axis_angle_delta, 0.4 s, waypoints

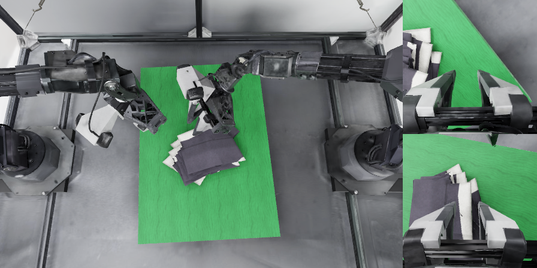R 61 15 153, -39 53 -75, 91 36 -21, 32. L 71 135 160, -6 -11 -99, 61 79 -12, 32. Camera -156 -7 799, 29 0 -96, 0 -100 0

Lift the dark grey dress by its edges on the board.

right position: -0.4 0.2 -0.4; rotation: -0.59 -0.40 0.70 0.5; gripper: 3.1
left position: 0.0 0.2 -0.8; rotation: 0.96 0.28 -0.10 1.5; gripper: 3.1
